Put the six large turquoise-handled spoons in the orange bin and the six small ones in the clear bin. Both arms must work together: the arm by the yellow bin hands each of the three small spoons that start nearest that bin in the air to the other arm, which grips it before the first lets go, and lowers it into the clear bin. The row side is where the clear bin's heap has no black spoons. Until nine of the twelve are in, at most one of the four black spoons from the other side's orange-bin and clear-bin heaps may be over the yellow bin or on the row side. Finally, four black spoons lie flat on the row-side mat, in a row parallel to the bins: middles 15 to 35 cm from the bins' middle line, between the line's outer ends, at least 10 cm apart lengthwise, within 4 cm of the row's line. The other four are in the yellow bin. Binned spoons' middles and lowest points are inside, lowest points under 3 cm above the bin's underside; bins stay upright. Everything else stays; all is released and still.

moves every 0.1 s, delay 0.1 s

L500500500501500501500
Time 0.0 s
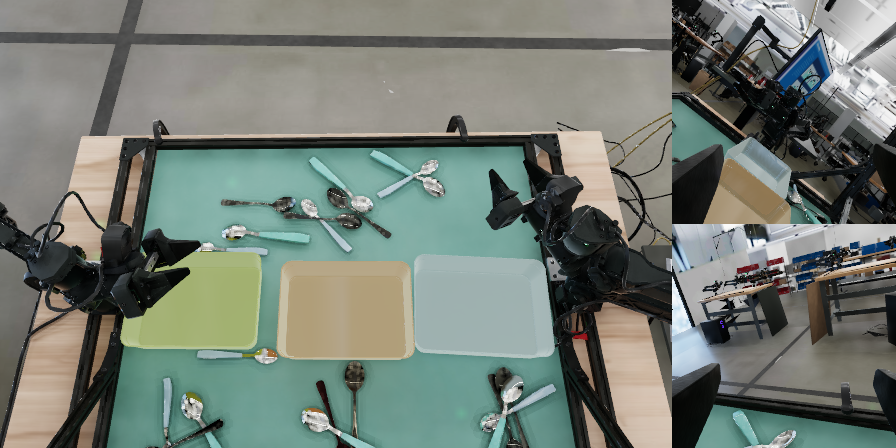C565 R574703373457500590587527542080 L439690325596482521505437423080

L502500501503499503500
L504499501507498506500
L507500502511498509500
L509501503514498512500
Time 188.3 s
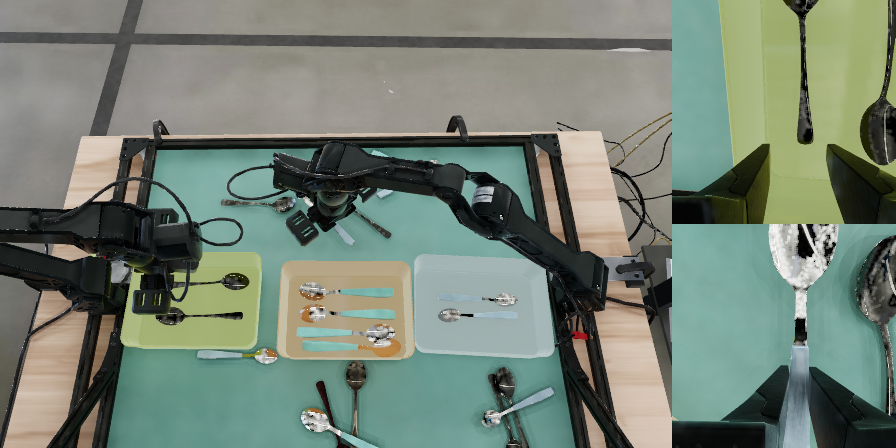C565 R493740363495600507579500561010 L416729334503599514500514401029

R506486479500495501491
R509481468499492501491
R514476460499490501491
R521473454499488501491
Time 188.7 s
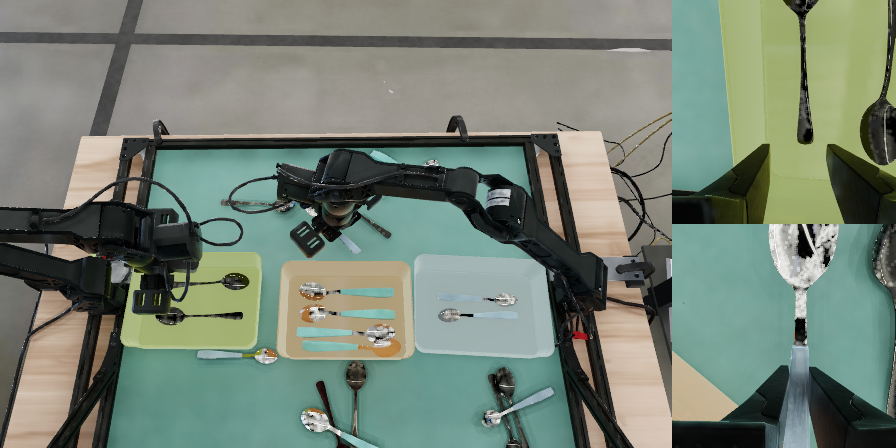C565 R496733351493600506573501568010 L416729334503599514500514401029

R529472449498487501491
R537473446498486501491
R544475446498485501491
R551478448498484501491
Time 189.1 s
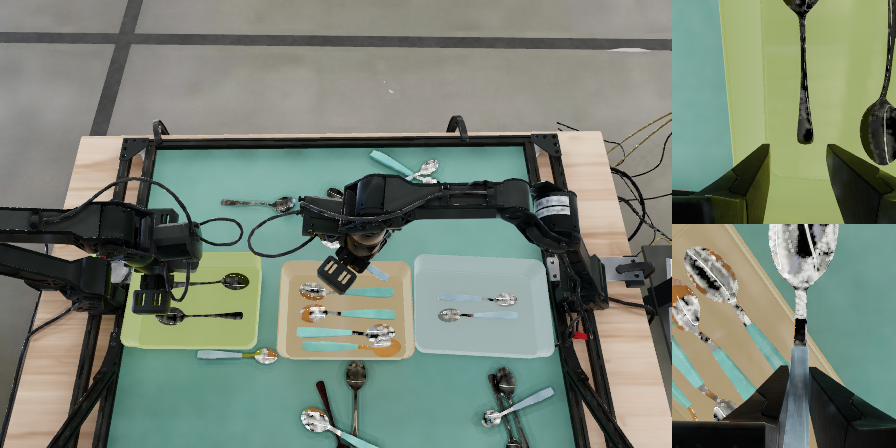C565 R510721330491600502558504581010 L416729334503599514500514401029

R556483452498483501491
R561489457498483501491
R562494464498484501491
R562500471498484501491
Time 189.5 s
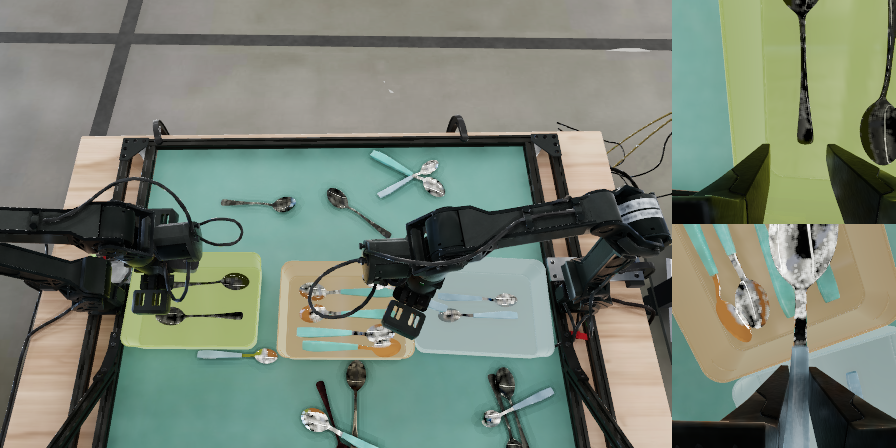C565 R534715313489599496538508592010 L416729334503599514500514401029

R560505477498485501491
R555509483498486501491
R549511488498488501491
R542512492499489501491
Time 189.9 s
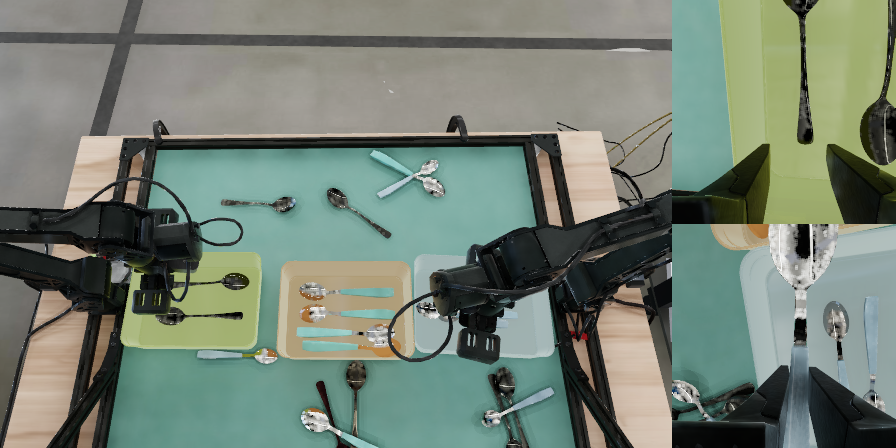C565 R556718305489599491519511598010 L416729334503599514500514401029

R533512494499491500491
R523509497499494500491
R514506499499497500491
R506502500
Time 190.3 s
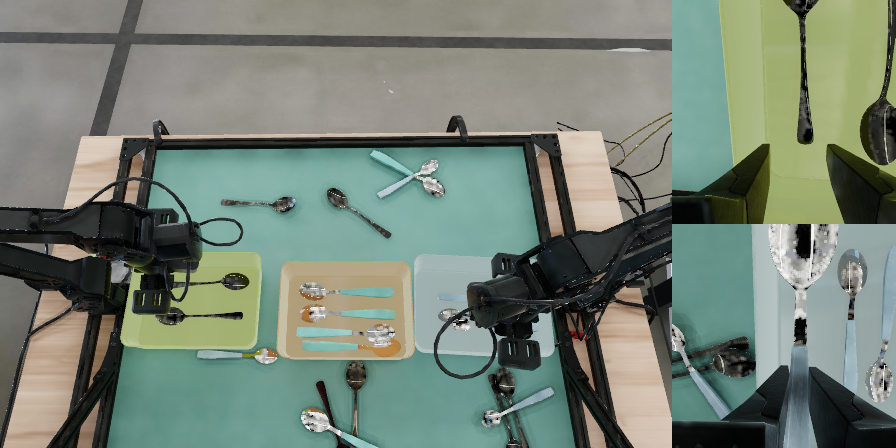C565 R567722304490599489510512599010 L416729334503599514500514401029

hold
hold
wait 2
R499504499
R496515498
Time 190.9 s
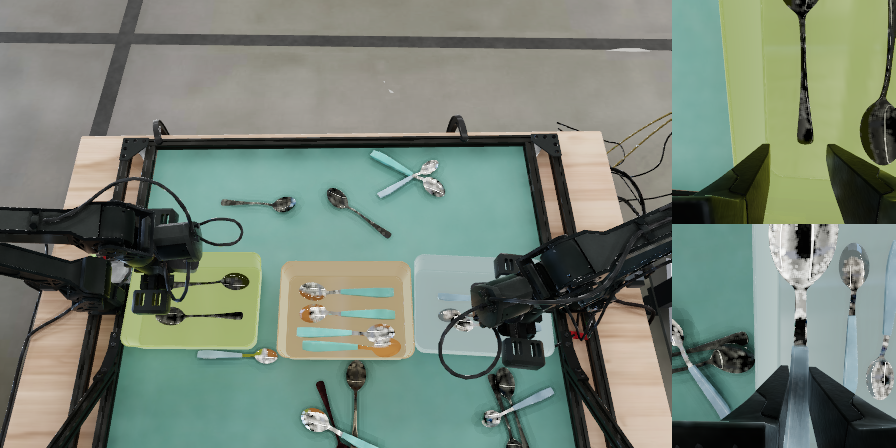C565 R567722304490599489510512599010 L416729334503599514500514401029

R494528498
R494539498
R497545499
R500546500
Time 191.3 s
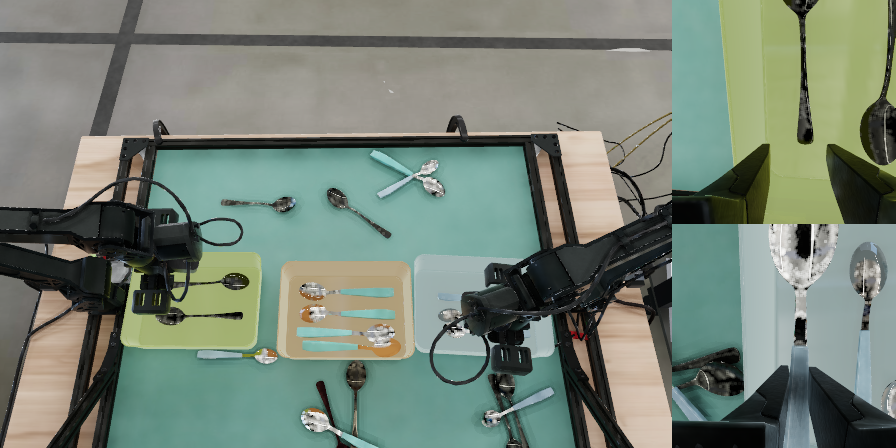C565 R565736303490599489510512599010 L416729334503599514500514401029

R503542501
R505533502
R504521502
R502508501
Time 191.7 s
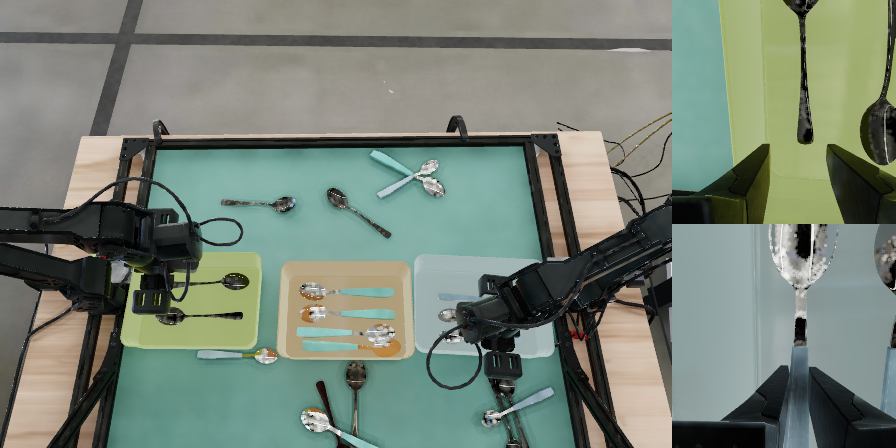C565 R567749303490599489510512599010 L416729334503599514500514401029

hold
hold
hold
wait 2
R500500500500500500521
